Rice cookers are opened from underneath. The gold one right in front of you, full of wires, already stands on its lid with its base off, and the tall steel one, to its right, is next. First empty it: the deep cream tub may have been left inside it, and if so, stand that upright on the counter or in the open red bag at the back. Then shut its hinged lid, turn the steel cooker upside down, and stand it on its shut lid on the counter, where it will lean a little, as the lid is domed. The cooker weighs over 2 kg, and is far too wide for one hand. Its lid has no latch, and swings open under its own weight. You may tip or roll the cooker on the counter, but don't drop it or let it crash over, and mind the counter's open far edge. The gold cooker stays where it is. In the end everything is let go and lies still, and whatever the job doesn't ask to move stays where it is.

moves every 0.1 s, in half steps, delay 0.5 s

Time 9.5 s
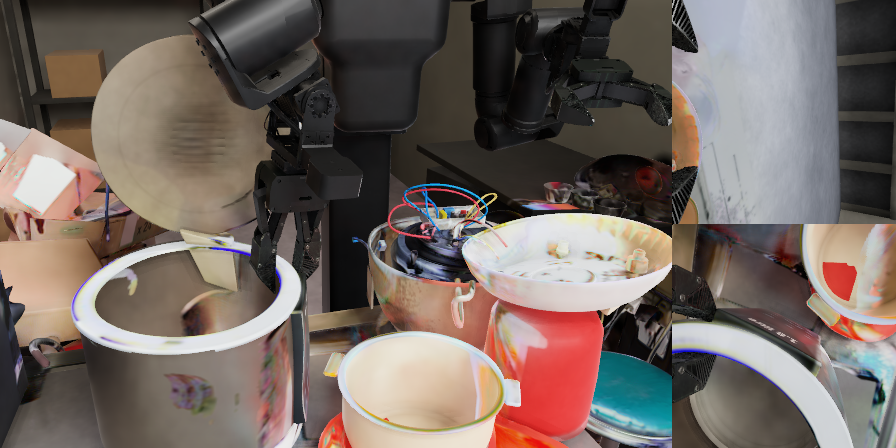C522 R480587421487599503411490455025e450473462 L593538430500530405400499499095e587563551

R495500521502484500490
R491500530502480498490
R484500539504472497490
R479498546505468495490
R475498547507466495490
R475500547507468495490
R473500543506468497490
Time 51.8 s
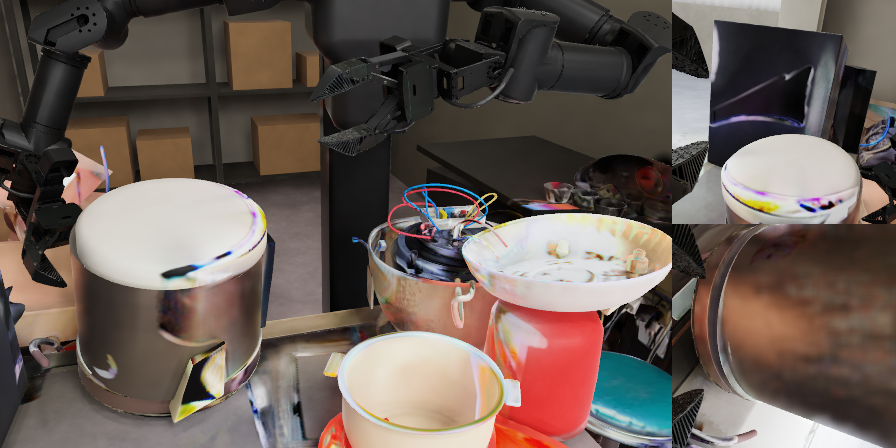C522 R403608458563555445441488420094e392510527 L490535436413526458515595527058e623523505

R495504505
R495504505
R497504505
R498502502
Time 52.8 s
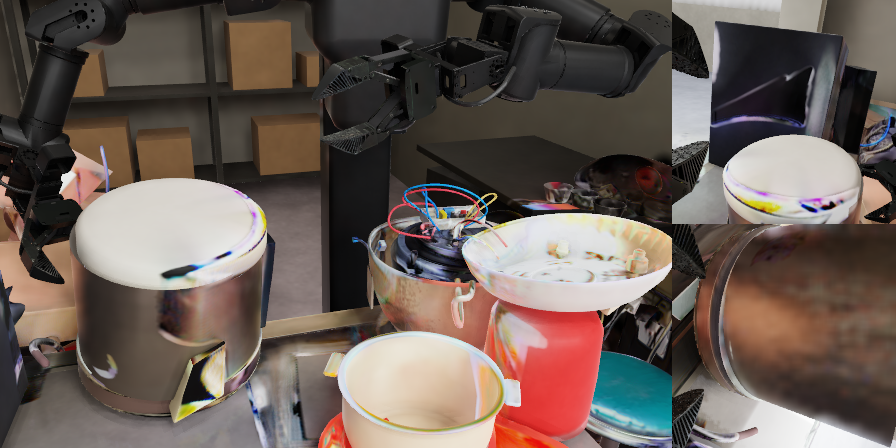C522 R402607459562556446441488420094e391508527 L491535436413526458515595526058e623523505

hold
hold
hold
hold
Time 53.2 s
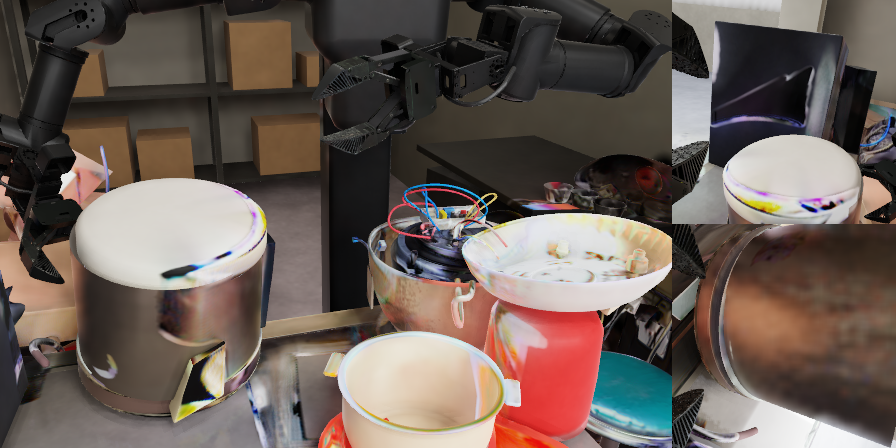C522 R402607459562556446441488420094e391508526 L491535436413526458515595526058e623523505

hold
hold
hold
hold
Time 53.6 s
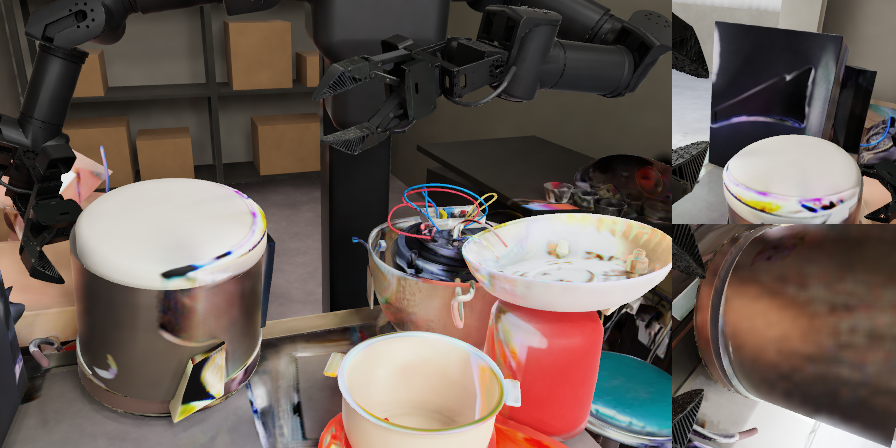C522 R402607459562556446441488420094e391508526 L491535436413526458515595526058e623523505

done
